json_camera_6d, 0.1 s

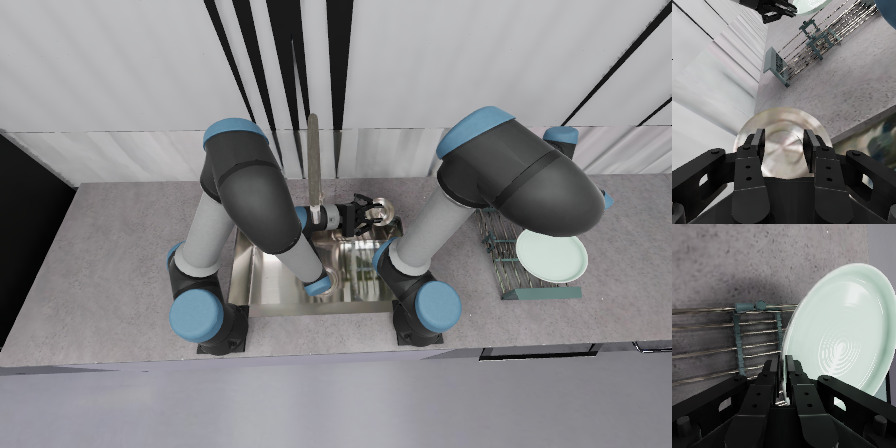R 655 -2 920, 19 82 54, -5 56 -83, 6. L 133 -35 924, 89 -9 44, -1 97 22, 33. Camera 944, 2 -49 -87
{"right": {"position": [0.655, -0.002, 0.920], "rotation": [0.981, -0.128, -0.147, -0.052, 0.557, -0.829], "gripper": 0.006}, "left": {"position": [0.133, -0.035, 0.924], "rotation": [0.450, 0.204, -0.870, -0.014, 0.975, 0.222], "gripper": 0.033}}

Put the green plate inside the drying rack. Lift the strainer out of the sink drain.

{"right": {"position": [0.655, -0.002, 0.920], "rotation": [0.981, -0.128, -0.147, -0.052, 0.557, -0.829], "gripper": 0.000}, "left": {"position": [0.150, -0.048, 0.925], "rotation": [0.460, 0.292, -0.838, -0.005, 0.945, 0.327], "gripper": 0.000}}
